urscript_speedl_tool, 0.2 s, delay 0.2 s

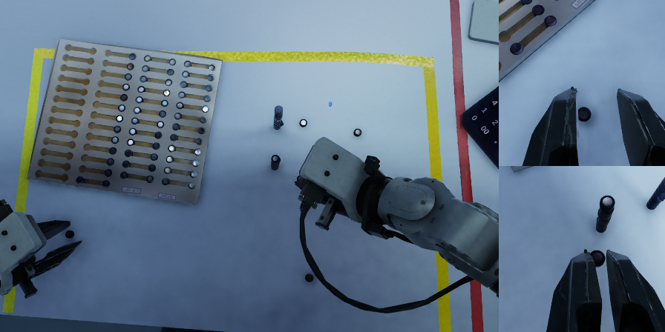R 54 632 103, -63 71 31, 47 4 88, 9. L -255 660 34, 59 69 42, 58 -1 -81, 24. Camera 689, -3 98 19, 100 3 0

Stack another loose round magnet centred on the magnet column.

speedl(in_tool([0.001, 0.001, 0.003, -0.02, 0.00, 0.01]), a=5) # right
rq_move(255) # right
speedl(in_tool([-0.014, -0.005, -0.012, 0.05, 0.02, -0.01]), a=5) # left
rq_move(175) # left
